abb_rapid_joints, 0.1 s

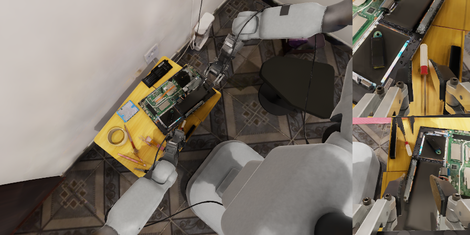R joints 21 19 -89 84 50 21 -59, 379 -233 143, -4 76 -65, 100 5 0, 35. L joints -18 -53 105 -110 -71 0 -15, 347 -31 45, 25 -63 -74, -93 -37 0, 21. Camera 287 71 965, 12 -14 -98, -76 -65 0
T_ROB_R: MoveAbsJ [21.4,19.4,-89.4,84.4,49.9,21.0,-58.8], vmax, fine, tool0;
T_ROB_R: g_MoveTo 34.5;
T_ROB_L: MoveAbsJ [-17.6,-52.9,105.3,-109.6,-70.9,0.4,-15.3], vmax, fine, tool0;
T_ROB_L: g_MoveTo 20.7;

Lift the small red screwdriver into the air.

T_ROB_R: g_MoveTo 34.1;
T_ROB_L: MoveAbsJ [-17.1,-53.9,105.3,-107.8,-70.6,-0.2,-13.4], vmax, fine, tool0;
T_ROB_L: g_MoveTo 19.8;
